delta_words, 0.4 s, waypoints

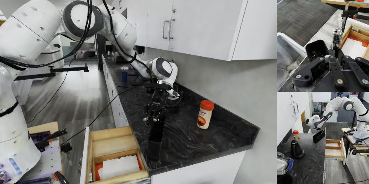R 63 375 544, -37 67 -64, -79 13 60, 15. Camera 522, 1 37 93, 100 -2 0

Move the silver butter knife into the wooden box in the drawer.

R left 30 up 125 near 27 tipaway 0 close 15
